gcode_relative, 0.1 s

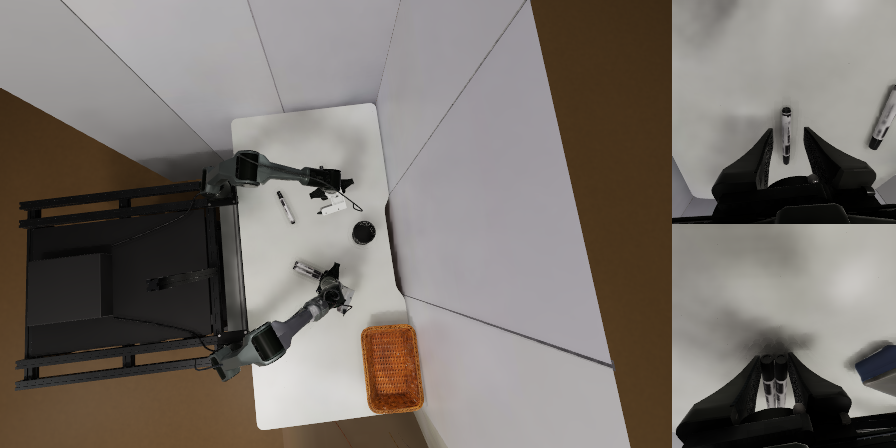R 352 -86 22, -12 21 -97, -51 -85 -12, 32. L 414 236 66, -1 7 -100, -98 -21 -1, 40. Camera 392 -58 1320, 2 14 -99, 99 -13 0

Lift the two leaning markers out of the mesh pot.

T1 G91 G1 X0.0 Y0.0 Z0.0 A0.0 B0.0 C0.0 S0.0
T2 G91 G1 X0.0 Y0.0 Z0.0 A0.0 B0.0 C0.0 S40.1
